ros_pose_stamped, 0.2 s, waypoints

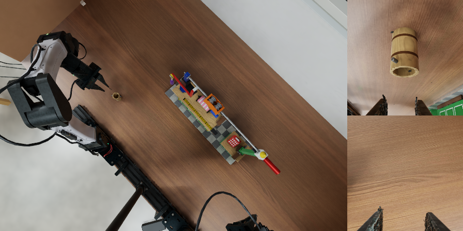R 236 -308 229, 76 -19 -63, -24 -97 0, 31. L 171 396 98, 9 -57 -82, 99 15 1, 21. Camera 236 56 911, 7 8 -99, 72 -69 -1
right_pose: {position: {x: 0.2365, y: -0.3079, z: 0.2289}, orientation: {x: 0.895, y: -0.110, z: 0.429, w: 0.053}}
right_gripper: {position: 0.0311}
left_pose: {position: {x: 0.1715, y: 0.3964, z: 0.0981}, orientation: {x: 0.622, y: 0.722, z: -0.194, w: 0.233}}
left_gripper: {position: 0.0209}

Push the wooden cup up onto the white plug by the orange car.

right_pose: {position: {x: 0.2375, y: -0.3058, z: 0.2272}, orientation: {x: 0.896, y: -0.108, z: 0.427, w: 0.049}}
right_gripper: {position: 0.0320}
left_pose: {position: {x: 0.1732, y: 0.3952, z: 0.0937}, orientation: {x: 0.604, y: 0.730, z: -0.205, w: 0.244}}
left_gripper: {position: 0.0208}
